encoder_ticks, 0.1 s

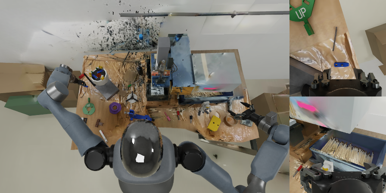R joints -120 39 108 93 37 -24 -76, 294 -572 282, 70 40 -60, 49 -87 -2, 103. L joints 130 52 -33 -56 64 -26 -34, 572 511 54, 20 -8 -98, 31 95 -1, 58. Camera -16 -15 1283, 36 1 -93, -1 -100 -1
685,2492,3275,3107,2468,1773,1178,103,3523,2636,1672,1405,2777,1751,1658,58

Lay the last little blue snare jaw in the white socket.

685,2492,3275,3107,2468,1773,1178,103,3530,2625,1664,1392,2766,1774,1686,60
